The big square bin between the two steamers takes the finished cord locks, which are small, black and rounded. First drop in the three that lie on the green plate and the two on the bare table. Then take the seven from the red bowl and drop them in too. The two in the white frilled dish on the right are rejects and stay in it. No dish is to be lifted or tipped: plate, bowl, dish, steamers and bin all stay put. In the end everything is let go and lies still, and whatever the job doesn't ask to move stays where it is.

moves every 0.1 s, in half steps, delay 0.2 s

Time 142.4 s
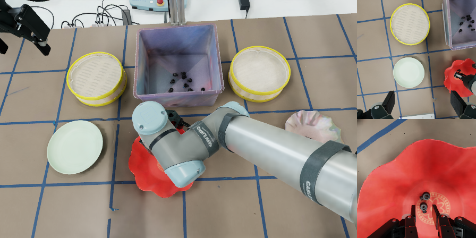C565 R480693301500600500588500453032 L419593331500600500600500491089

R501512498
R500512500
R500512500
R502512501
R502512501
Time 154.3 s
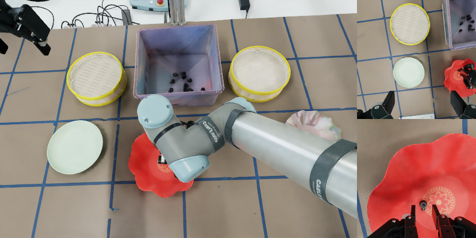C565 R483691306500600500494500400032 L419593331500600500600500491089

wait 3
R500502500
R503504499
R503508499
R503512499
R503514499
R502514501
R500514500
R500514500
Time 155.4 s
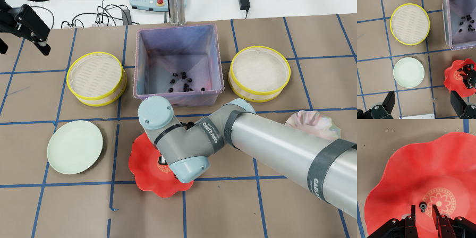C565 R483692305500600500494500400032 L419593331500600500600500491089

R500512500
R500510500
R502510501
R502508501
R502508501
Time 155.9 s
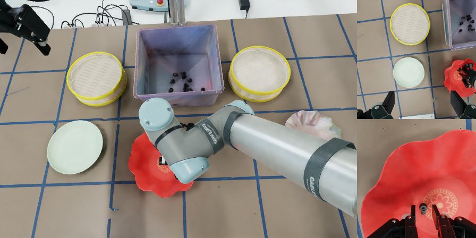C565 R483694305500600500494500400032 L419593331500600500600500491089

R500508500
R500508500
R500510500
R500510500
R500510500
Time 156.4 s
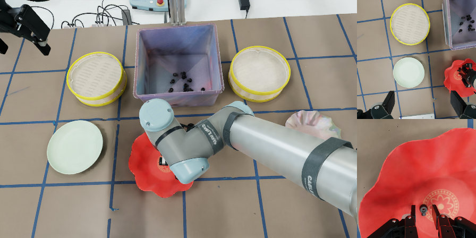C565 R483695305500600500494500400032 L419593331500600500600500491089

R500510500
R501508498
R503506499
R503504499
hold
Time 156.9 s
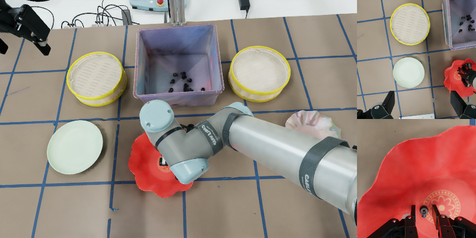C565 R483697305500600500494500400032 L419593331500600500600500491089

hold
hold
R500500500500500500469
R500500500500500500469
R500498500500500500469
hold
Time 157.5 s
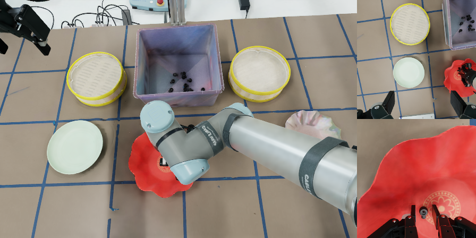C565 R484697305500600500494500400032 L419593331500600500600500491089

R499484502500500500477
R500472506500500500486
R499432525500500500486
R497396548500500500486
R496370571
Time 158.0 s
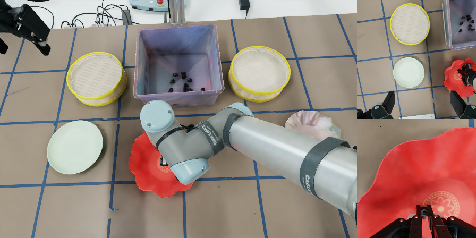C565 R484694306500600500494500400014 L419593331500600500600500491089

R496356588
R498354602
R497354610
R497388587
R498390591
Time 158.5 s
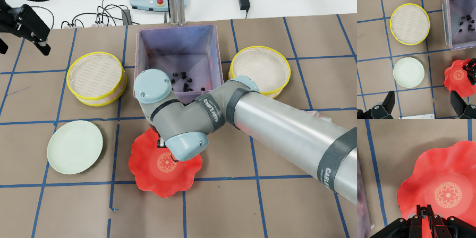C565 R483676317501600499494500400014 L419593331500600500600500491089

R497390597
R497384610
R497378621
R498388613
R498402602
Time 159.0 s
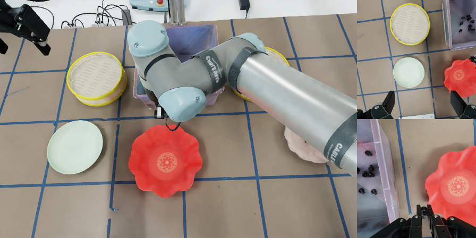C565 R483659333501600500494500400014 L419593331500600500600500491089

R499426577
R500446556
R500466534
R499480521
R498488510
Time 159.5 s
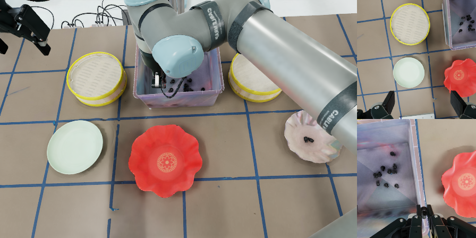C565 R483647346501600500494500400014 L419593331500600500600500491089

R498494506
R499496504
hold
hold
hold
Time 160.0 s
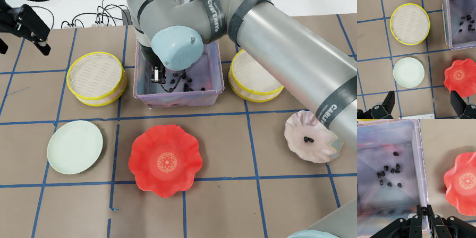C565 R483646347501600500494500400014 L419593331500600500600500491089

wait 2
R500510506500496500490
R497534525500486500490
R493568553500470500490
R492608583500452500490
R491646608500438500490
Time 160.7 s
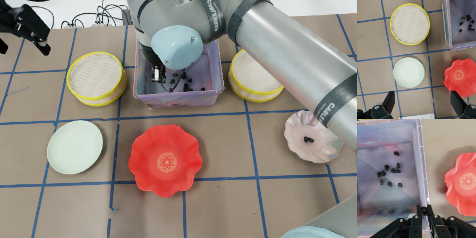C565 R482649349501600500500500400014 L419593331500600500600500491089

R493676621500426500490
R498692623500422500490
R501694616500424500490
R506676598500432500490
R507638573502448501490
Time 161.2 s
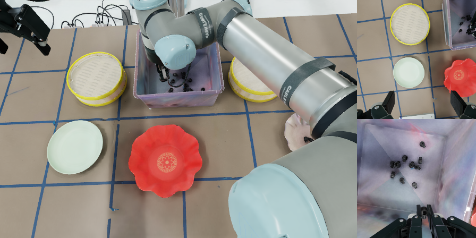C565 R482674367501600500536499407014 L419593331500600500600500491089

R506594547502466501490
R503556527502480501490
R501528513500490500490
R500514506
R500506504
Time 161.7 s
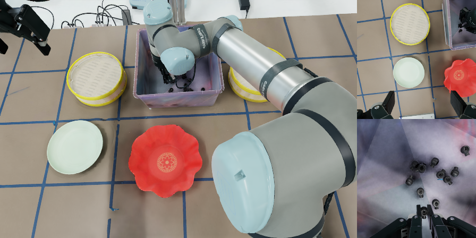C565 R482688374500600500552500414014 L419593331500600500600500491089

hold
hold
hold
hold
hold
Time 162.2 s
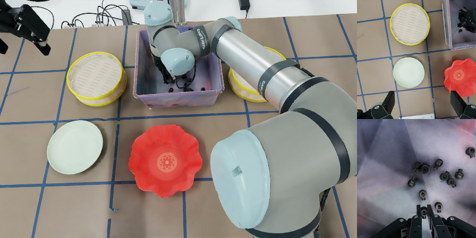C565 R482689374501600500553500415014 L419593331500600500600500491089

R501496498500500500540
R501496498500500500540
R501482498500492500540
R499470497500486500540
R502428490502470501540
R505392482502460501540
